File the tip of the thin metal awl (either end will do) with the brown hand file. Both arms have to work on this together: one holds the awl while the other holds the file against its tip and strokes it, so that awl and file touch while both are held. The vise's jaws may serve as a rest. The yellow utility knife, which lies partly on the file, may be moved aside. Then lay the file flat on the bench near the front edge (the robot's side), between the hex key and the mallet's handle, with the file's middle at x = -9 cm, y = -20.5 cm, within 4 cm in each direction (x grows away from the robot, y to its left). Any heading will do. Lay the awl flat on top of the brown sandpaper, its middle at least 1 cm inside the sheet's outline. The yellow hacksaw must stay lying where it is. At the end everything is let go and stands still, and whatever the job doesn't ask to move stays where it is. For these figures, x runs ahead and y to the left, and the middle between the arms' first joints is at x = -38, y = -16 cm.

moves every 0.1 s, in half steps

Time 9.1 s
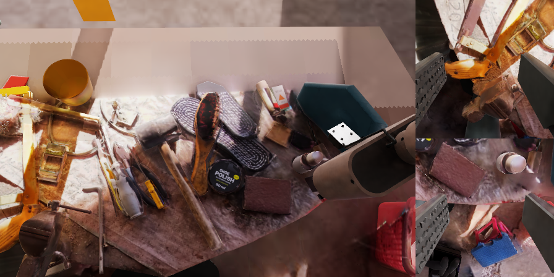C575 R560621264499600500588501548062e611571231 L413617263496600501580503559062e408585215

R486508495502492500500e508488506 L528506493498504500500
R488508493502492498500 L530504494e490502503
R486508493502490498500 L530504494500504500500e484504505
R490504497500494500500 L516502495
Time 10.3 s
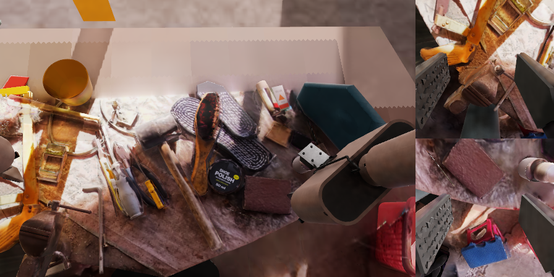C575 R553626259499600499578501563056e611570232 L429622259495600499584504554055e407585216

R490506497502494500500e506486508 L520502495e473494519
R492506498502494500494e508484508 L514504495500506502493
R492508496502492498494 L522506495500504502493
R488510495502492498500 L528506493498504500500e491492512
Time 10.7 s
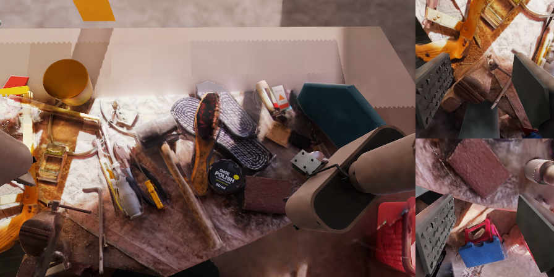C575 R551628257500600499575501566051e611569233 L434623258495600499585505552050e405585217

R486510495502490500500 L528504491e485490517
R486510495502490500500 L524504493500506500500
R488510495502492500500e502490506 L524506495
R486510495502490500500e504486508 L528506493498504500500
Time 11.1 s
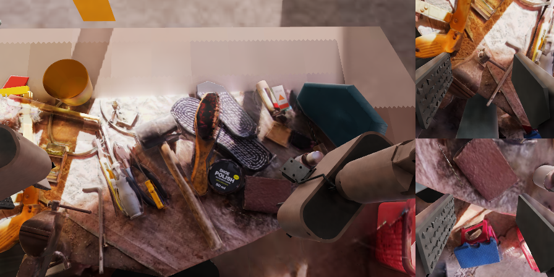C575 R548630256500600499570501571051e610569233 L438625258494600499586506550050e404584219

R488508495502490500500 L528506493e491484520
R492504498 L520502493e477484525
R492506498500494500493 L514504495500504502493
R488510497500492500493 L520506495500504502493
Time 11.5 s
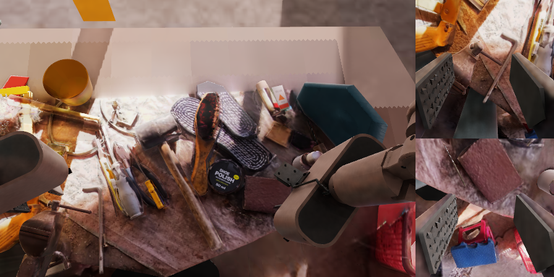C575 R547631255500600499566501575046e610569233 L443627256494600498587507549046e402582222

R486510495502490500500 L526508491
R488510495502490500500e500488508 L526508491498504500500e499490512
R488512495502492500500e501486510 L526508491e499486514
R490510497502490500500 L524506495500504500500
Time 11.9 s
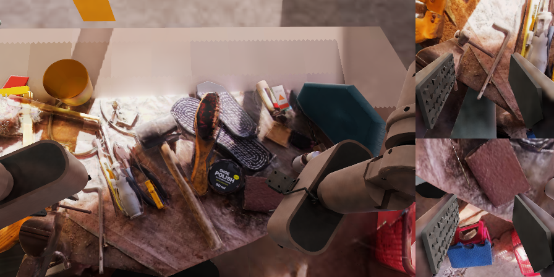C575 R544634253500600499561501579045e609568234 L448630255493600498588507547045e404580223

R488510495502490500500 L526508493500504500500
R488512495502492500500 L526508491500504502500
R492508498 L518502495
R492506498500494500494e498490508 L516504493498502500492
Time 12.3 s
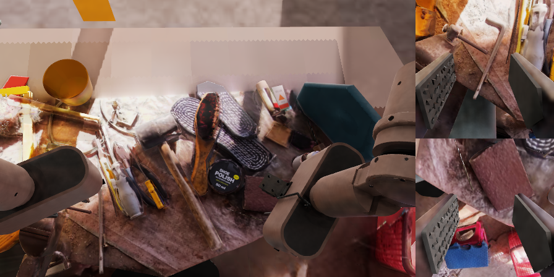C575 R543636252500600499557501582043e608568234 L452631254492600498589508545043e406580222

R488510497502490500494e497488510 L520510491498504500492
R488512497502490500500 L525512489
R488512497502492500500 L525512489
R488512495502492500500 L525514489498504500500e508496500
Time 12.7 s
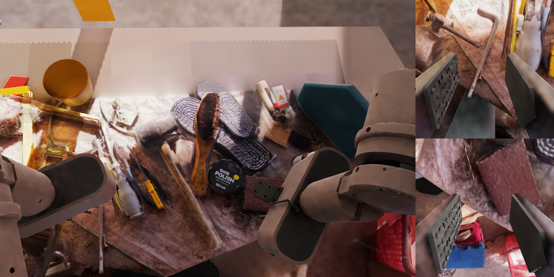C575 R540638251500600499552501585040e607568235 L457635252492600497590508543039e409580221

R488512495500490500500 L525512489e510496501
R488512495500490500500 L522510491500504500500
R488512495502490500500e498490508 L523512489
R492508498502494500500e501486510 L514506493
